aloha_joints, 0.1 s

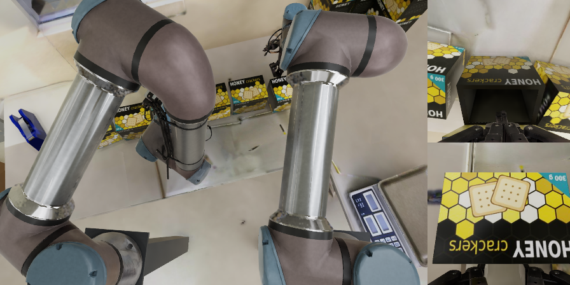R joints 85 -13 66 -130 -95 -21, 696 -264 80, -23 -5 -97, -25 97 1, 44. L joints 58 -25 126 -206 -65 -57, 529 194 171, 46 21 -87, -42 91 0, 0. Camera 76 -2 1160, 30 3 -95, 0 -100 -3
[1.013, -0.433, 2.193, -3.599, -1.128, -0.986, 0.00, 1.492, -0.222, 1.151, -2.263, -1.661, -0.375, 0.50]

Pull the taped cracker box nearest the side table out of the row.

[1.027, -0.456, 2.191, -3.583, -1.132, -0.971, 0.00, 1.479, -0.256, 1.249, -2.329, -1.665, -0.387, 0.50]
